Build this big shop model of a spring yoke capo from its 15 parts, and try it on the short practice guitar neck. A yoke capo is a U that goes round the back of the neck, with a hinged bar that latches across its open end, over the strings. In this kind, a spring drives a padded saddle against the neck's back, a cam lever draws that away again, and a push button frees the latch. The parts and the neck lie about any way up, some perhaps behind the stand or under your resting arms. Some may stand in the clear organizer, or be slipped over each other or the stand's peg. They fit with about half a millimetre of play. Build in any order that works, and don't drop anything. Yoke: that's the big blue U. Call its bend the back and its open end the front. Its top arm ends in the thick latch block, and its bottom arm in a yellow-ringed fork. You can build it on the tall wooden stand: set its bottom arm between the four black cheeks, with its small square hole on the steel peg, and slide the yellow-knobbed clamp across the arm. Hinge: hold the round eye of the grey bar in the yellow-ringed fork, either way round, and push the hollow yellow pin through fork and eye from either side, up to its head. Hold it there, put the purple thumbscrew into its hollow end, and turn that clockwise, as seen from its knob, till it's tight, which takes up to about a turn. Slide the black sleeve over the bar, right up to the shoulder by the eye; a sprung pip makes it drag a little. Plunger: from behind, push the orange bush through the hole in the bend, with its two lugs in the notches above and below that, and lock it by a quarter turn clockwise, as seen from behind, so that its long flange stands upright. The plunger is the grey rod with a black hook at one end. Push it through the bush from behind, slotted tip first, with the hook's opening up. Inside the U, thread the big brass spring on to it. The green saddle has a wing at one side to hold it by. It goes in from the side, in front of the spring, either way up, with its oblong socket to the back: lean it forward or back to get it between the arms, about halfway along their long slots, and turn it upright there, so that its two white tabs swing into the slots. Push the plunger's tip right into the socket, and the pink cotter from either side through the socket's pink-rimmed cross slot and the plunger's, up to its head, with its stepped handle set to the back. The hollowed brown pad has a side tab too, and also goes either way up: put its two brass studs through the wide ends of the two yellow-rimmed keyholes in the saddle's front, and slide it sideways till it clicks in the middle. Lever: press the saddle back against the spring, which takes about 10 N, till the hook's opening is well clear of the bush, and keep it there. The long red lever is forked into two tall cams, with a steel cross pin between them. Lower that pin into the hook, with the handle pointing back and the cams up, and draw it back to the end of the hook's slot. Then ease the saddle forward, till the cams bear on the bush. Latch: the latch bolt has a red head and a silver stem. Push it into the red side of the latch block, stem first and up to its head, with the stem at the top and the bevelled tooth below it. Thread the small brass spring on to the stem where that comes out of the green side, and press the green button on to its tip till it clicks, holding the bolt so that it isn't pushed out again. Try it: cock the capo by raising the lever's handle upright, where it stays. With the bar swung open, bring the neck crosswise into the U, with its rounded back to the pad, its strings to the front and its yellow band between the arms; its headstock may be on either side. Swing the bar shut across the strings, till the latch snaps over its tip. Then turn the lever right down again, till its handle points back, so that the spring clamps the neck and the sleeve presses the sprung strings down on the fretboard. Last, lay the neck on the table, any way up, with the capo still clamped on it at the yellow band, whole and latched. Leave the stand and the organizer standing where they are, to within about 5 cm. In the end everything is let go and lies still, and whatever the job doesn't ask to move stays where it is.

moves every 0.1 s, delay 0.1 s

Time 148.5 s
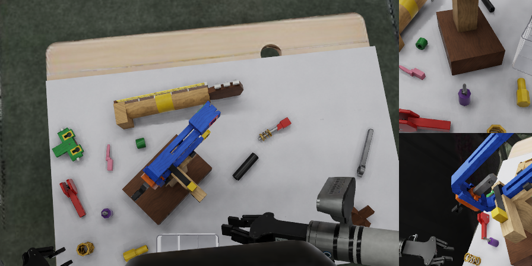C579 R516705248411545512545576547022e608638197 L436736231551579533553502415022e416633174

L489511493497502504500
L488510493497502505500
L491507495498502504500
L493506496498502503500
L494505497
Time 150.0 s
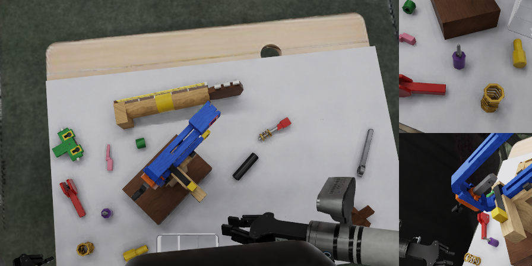C579 R516705248411545512545576547022e608638197 L428743226543587524548501412022e415634176

hold
L513503507500500500522
L525505514500500499522
L526504515501501499513
L518505513
L516506511
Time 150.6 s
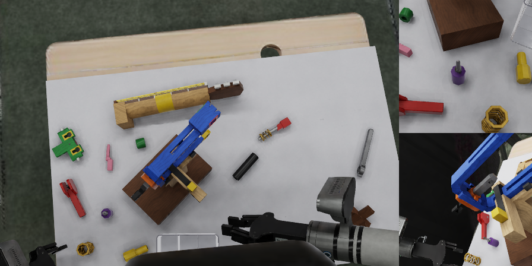C579 R516705248411545512545576547022e608638197 L436745230544587524549500413043e416636177

L515506510
L511507508
L507507506
L505507504
L503504503
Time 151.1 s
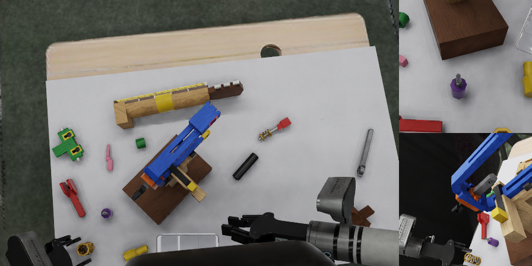C579 R516705248411545512545576547022e608638197 L442749234544587524549500413043e418638179

L503504502
L503505502
L504505503
L503505504
L502505503
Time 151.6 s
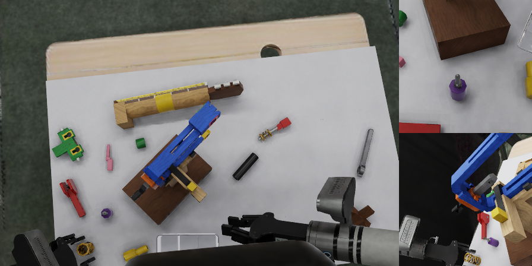C579 R516705248411545512545576547022e608638197 L443751234544587524549500413043e419640180

L502502502
L501500502
hold
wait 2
L500500501500501500460
L500500501500501500460
